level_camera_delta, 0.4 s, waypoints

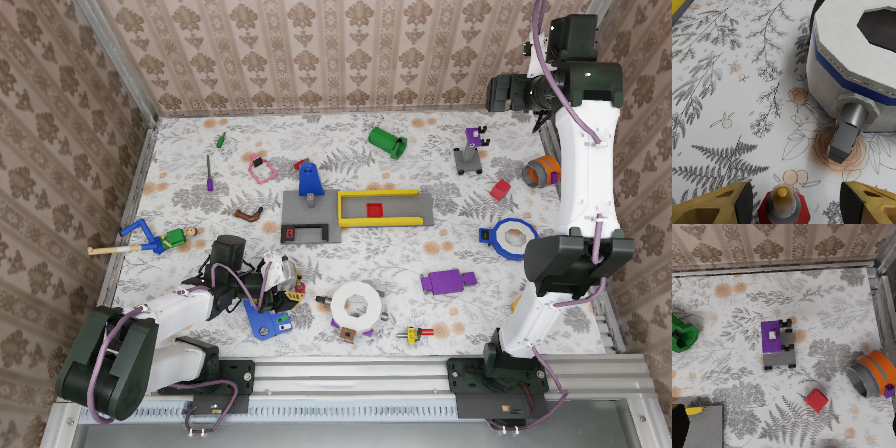R 340 606 609, 5 75 66, 100 -1 -6, 93. L -113 893 341, 85 50 16, 20 -2 -98, 41. Camera 948, -3 87 49, 100 3 0

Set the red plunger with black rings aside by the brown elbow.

R500500500500500500500 L501499504501499500499
